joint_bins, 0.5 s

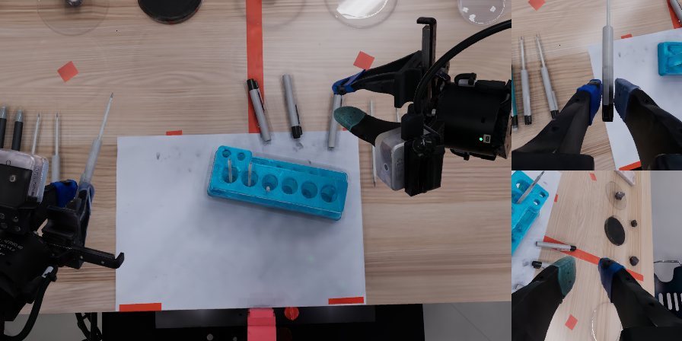R joints 26 51 -51 83 -22 28 34, 293 -79 162, 28 83 -49, 77 11 63, 19. L joints 34 -23 -10 114 -31 -13 40, 221 181 118, 62 -27 -73, -25 -96 14, 10. Camera 157 8 698, 13 -1 -99, -3 -100 0

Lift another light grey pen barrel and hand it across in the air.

110 132 144 139 169 142 77 53 122 151 136 80 172 149 72 0
